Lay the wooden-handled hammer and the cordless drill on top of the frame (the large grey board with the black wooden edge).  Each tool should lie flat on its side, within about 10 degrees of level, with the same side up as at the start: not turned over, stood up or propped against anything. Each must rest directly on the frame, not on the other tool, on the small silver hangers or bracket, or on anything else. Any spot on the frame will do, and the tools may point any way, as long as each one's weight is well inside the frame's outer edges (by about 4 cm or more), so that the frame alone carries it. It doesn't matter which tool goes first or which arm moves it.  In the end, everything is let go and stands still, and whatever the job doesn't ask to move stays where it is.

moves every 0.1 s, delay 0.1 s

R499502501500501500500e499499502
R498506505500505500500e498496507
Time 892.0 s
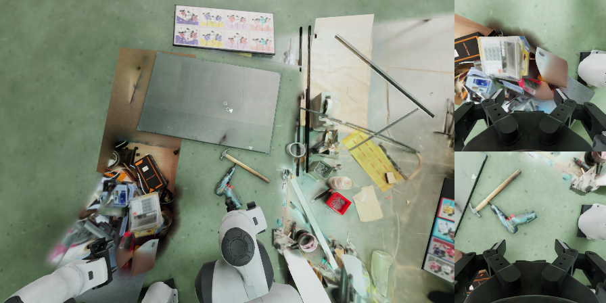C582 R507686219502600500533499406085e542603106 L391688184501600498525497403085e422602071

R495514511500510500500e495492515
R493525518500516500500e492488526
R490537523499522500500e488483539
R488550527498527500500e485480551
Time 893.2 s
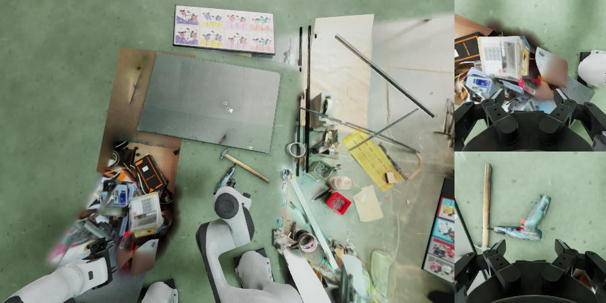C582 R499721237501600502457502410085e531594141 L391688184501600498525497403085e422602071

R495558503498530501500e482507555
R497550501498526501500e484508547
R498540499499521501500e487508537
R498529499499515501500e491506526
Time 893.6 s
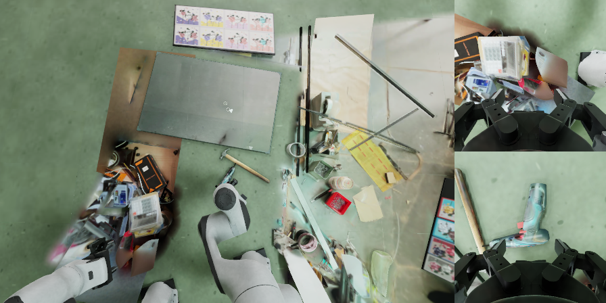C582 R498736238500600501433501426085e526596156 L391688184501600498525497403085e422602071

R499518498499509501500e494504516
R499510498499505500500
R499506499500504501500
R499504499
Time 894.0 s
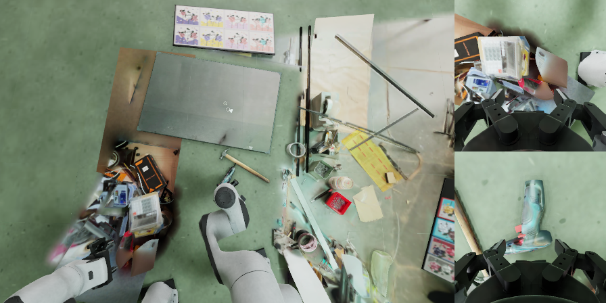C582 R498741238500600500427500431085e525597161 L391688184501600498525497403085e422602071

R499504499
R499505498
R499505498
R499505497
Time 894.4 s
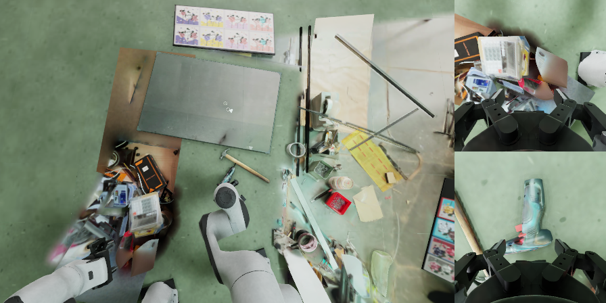C582 R498741239500600501426500433085e525597161 L391688184501600498525497403085e422602071

R499504498
R500503498
hold
hold
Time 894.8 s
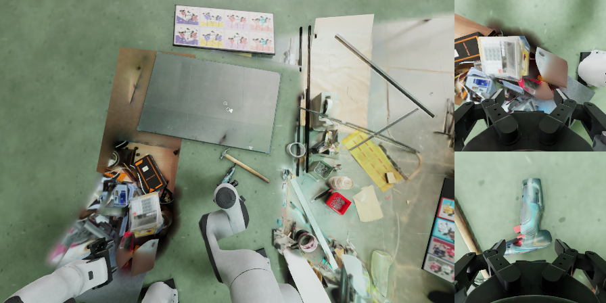C582 R498742238500600500425500434085e524597162 L391688184501600498525497403085e422602071

hold
hold
R505510493500500500494
R510519487500501500494
R510519487499501499494
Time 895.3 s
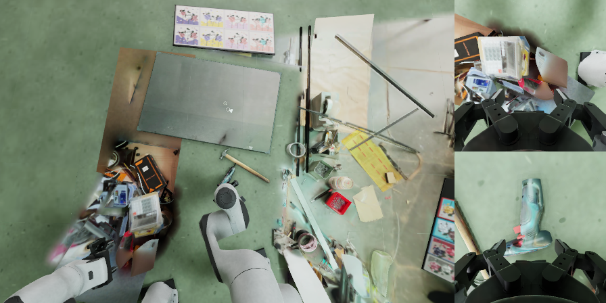C582 R498743237499600501425500434082e524597162 L391688184501600498525497403085e422602071

R508524489
R505524494
R503524498
R502523499
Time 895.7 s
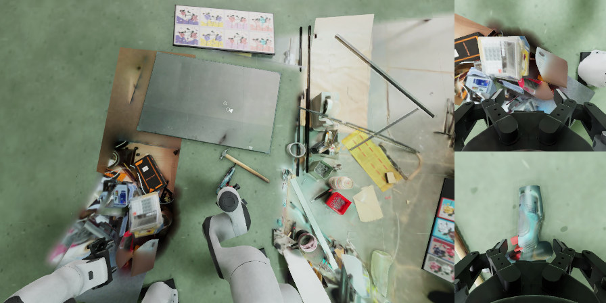C582 R500750234500600500424500434079e523598166 L391688184501600498525497403085e422602071

R502520500
R502516501
R501513502
R500511503
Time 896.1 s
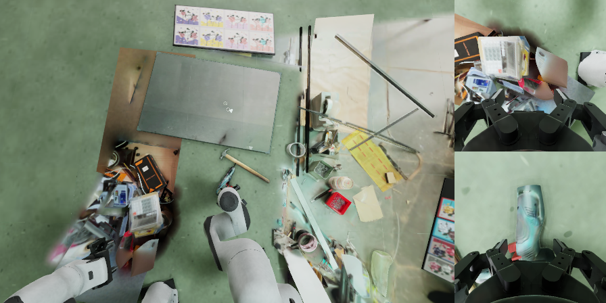C582 R501755233500600500424500435079e521601171 L391688184501600498525497403085e422602071

R500510504
R500511504
R500509504
R499507505
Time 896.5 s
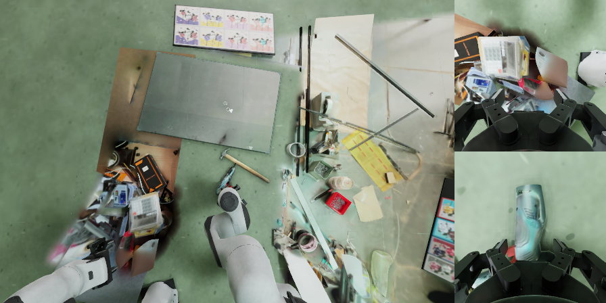C582 R501758232500600500424500435079e520602174 L391688184501600498525497403085e422602071

R499504505
R499502506
R499501506
R499501506
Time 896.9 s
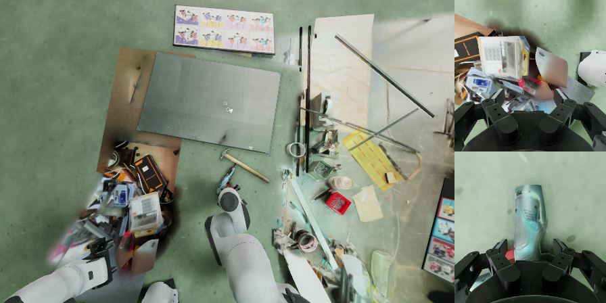C582 R501759232500600500424500435079e520602175 L391688184501600498525497403085e422602071

R499501506
R499501504
R500501502
hold
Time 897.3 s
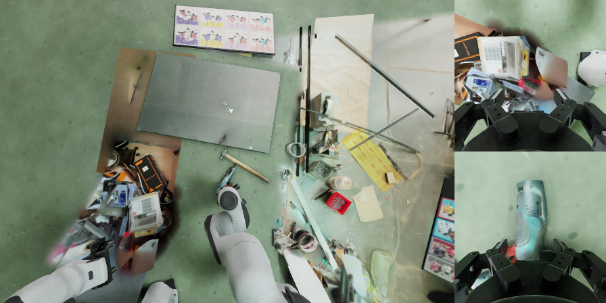C582 R501759234500600500424500435079e520603175 L391688184501600498525497403085e422602071

hold
hold
hold
hold
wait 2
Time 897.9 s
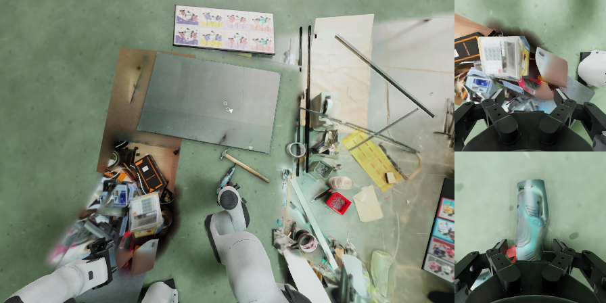C582 R501760234500600500424500435079e520603176 L391688184501600498525497403085e422602071

hold
hold
R499499500501501501460
R500499500501501501460
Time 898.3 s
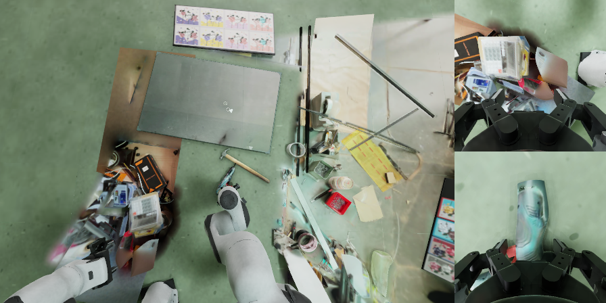C582 R501760234500600499425500434079e520603176 L391688184501600498525497403085e422602071

R500499500501501500460
R500499500501501500460
R500499500501500500460
R500499500501500500460
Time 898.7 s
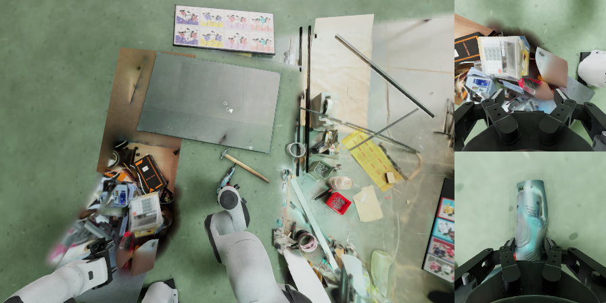C582 R501760234500600499424500435050e520603176 L391688184501600498525497403085e422602071

R500499500501500500460
hold
hold
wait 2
R498498497
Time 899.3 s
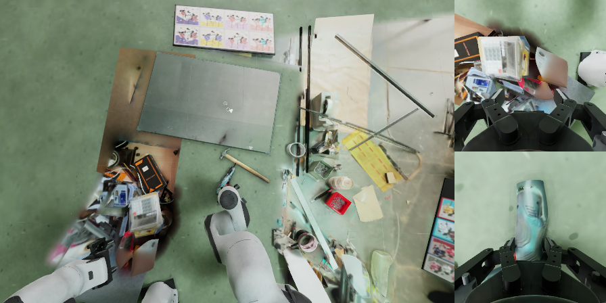C582 R501760234500600499424500435051e520603176 L391688184501600498525497403085e422602071

R496498493
R493497488
R490496483
R486492477
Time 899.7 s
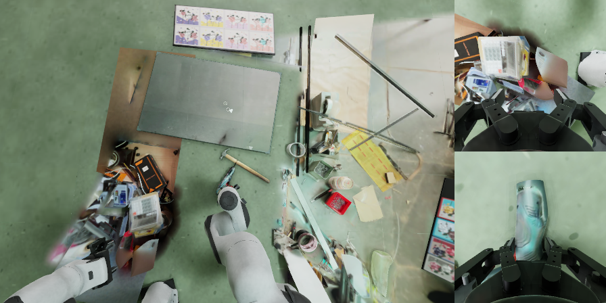C582 R501760233500600500424501435051e519603176 L391688184501600498525497403085e422602071

R483488471
R486477474
R490465480
R496453490
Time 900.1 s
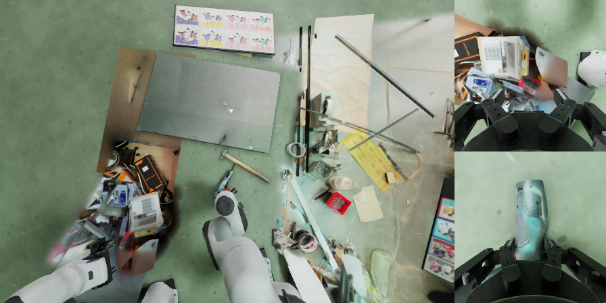C582 R497759228501600499424500435050e519602173 L391688184501600498525497403085e422602071

R500442499
R501449503
R502460501
R503474499
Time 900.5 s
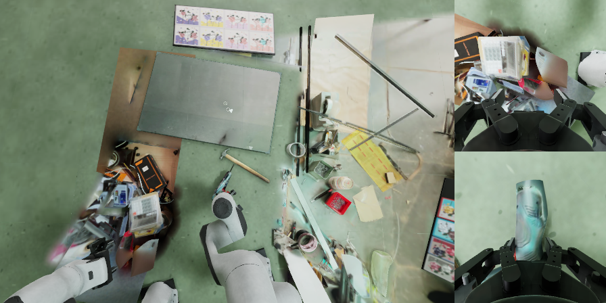C582 R496750227501600499424500435050e522598163 L391688184501600498525497403085e422602071

R504484497
R503488498
R503488500
R502487502
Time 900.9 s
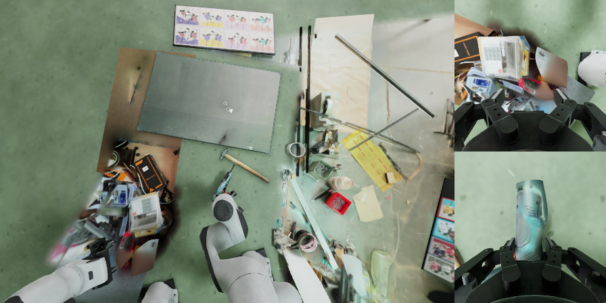C582 R497747226501600499424500435050e524597159 L391688184501600498525497403085e422602071

R501488502
R500491501
R499496500
hold
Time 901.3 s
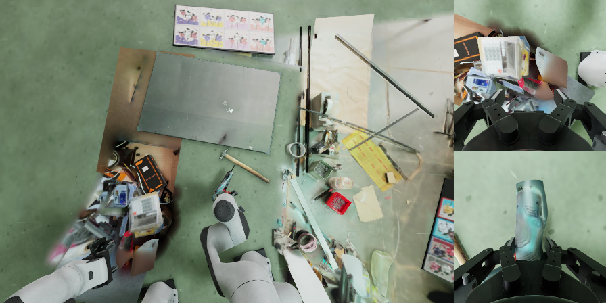C582 R497744227500600500424501435050e525596156 L391688184501600498525497403085e422602071

R499503498
R500504499
R500503501
R499502502
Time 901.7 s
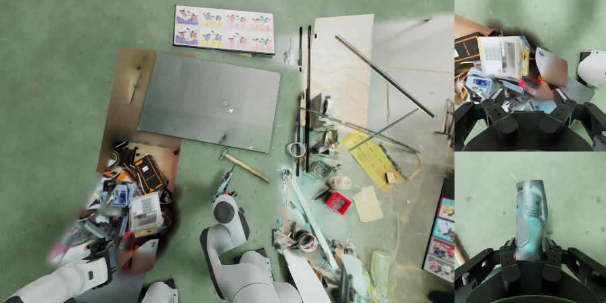C582 R497744226501600500424501435050e526596155 L391688184501600498525497403085e422602071

R499502503
R498502503
R498502503
R498502503
R503502515
R507502527500499501490
R512502540
R516503549499498500490
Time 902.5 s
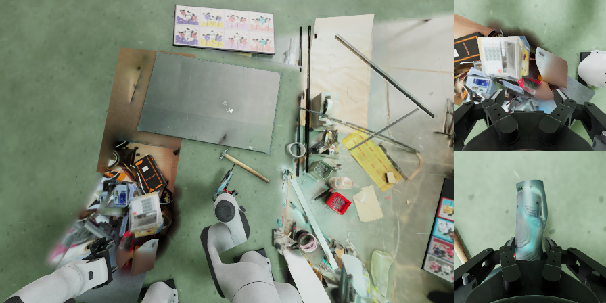C582 R498743229500600501425501434050e526596157 L391688184501600498525497403085e422602071

R517504551
R517505551498498500490
R515505551
R515505550498498500490
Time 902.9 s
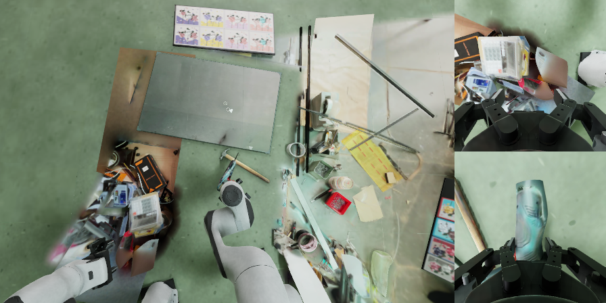C582 R504743243500600502427501432050e525598164 L391688184501600498525497403085e422602071

R509505536
R509505537
R510504538498499500490
R513503543498498500490
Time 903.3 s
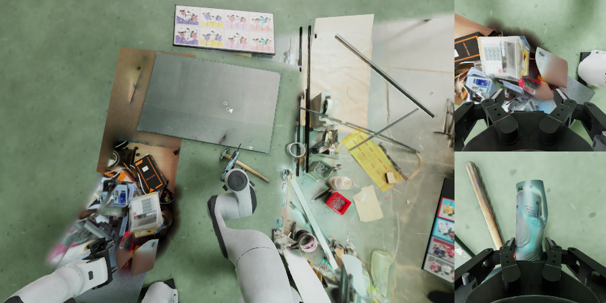C582 R508743254500600502428501430050e524600172 L391688184501600498525497403085e422602071

R510503535
R512503538
R512504539498499500490
R514503544
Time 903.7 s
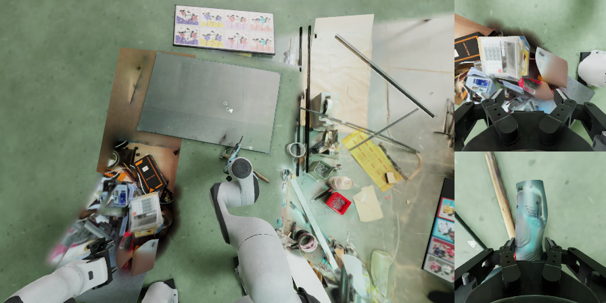C582 R512743265500600502430501429050e524603178 L391688184501600498525497403085e422602071

R510503535
R511503538498499500490
R512504540498498500490
R513504544498498500490
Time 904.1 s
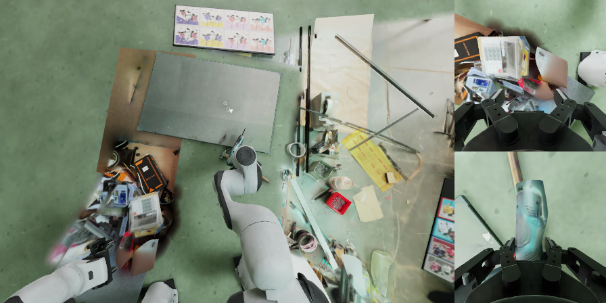C582 R516743275500600501431501428050e525607184 L391688184501600498525497403085e422602071

R510504536
R511504538498499500490
R511504540498498500490
R513503545
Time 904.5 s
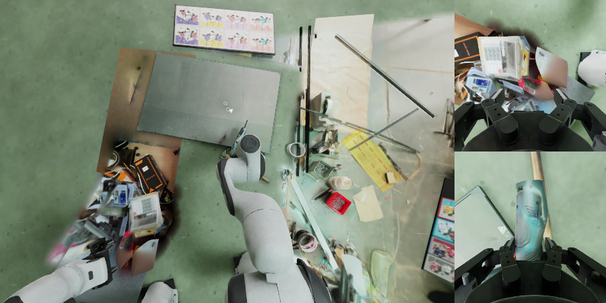C582 R521743286500600501432501426050e525611190 L391688184501600498525497403085e422602071

R509503536
R511504538499499501490
R511504540498498501490
R513504545498498501490
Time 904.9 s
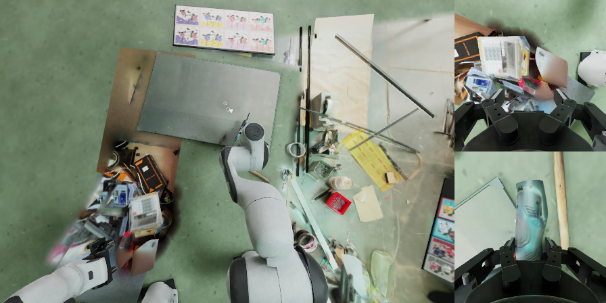C582 R525743296500600501434501425050e526616196 L391688184501600498525497403085e422602071

R509504536
R509505539499499500490
R509507541499498500490
R510507545
